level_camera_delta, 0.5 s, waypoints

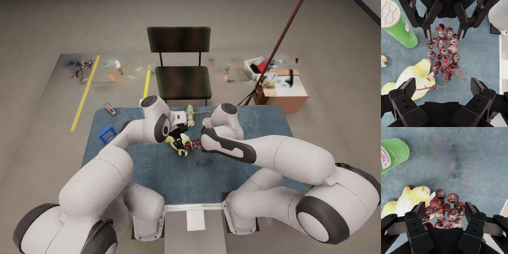R 68 902 420, -27 96 -4, 11 -1 -99, 60. L -40 838 417, 35 94 -3, 10 -6 -99, 85. Camera 1109, 0 86 51, 100 0 0

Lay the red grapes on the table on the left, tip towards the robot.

R485495502500507500460 L502505499507505505501
